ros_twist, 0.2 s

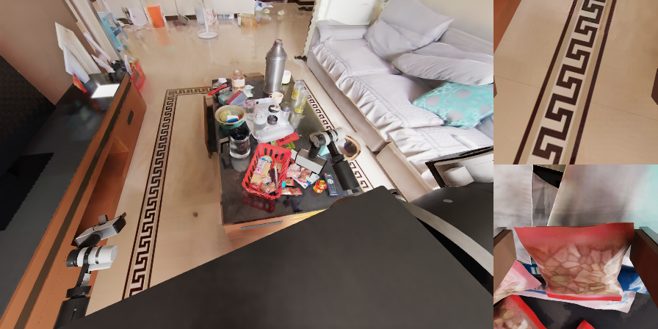R 479 -537 58, 3 -14 -99, -85 -53 5, 53. L 616 470 32, 72 1 -69, 3 -100 1, 74. Base. Head -23 54. Camera 133 -27 867, 53 -22 -82, -38 -93 1

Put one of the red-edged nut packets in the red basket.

right_twist: {linear: {x: -0.004, y: -0.001, z: -0.008}, angular: {x: 0.00, y: 0.00, z: 0.00}}
right_gripper: {position: 0.047}
left_twist: {linear: {x: 0.000, y: 0.000, z: 0.000}, angular: {x: 0.00, y: 0.00, z: 0.00}}
left_gripper: {position: 0.074}
cmd_vel: {linear: {x: 0.000, y: 0.000}, angular: {z: 0.00}}
head: {pan: 0.00, tilt: 0.00}
